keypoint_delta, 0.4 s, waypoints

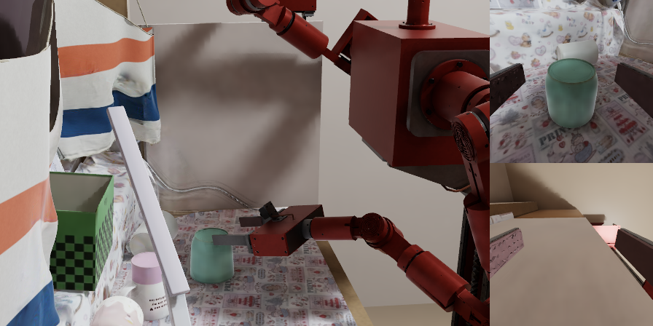R 101 236 1722, 1 100 -1, 100 -1 9, 94. L -25 533 1210, -83 24 50, 51 -1 86, 94. Camera 645, 0 31 95, 100 0 0

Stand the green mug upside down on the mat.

done
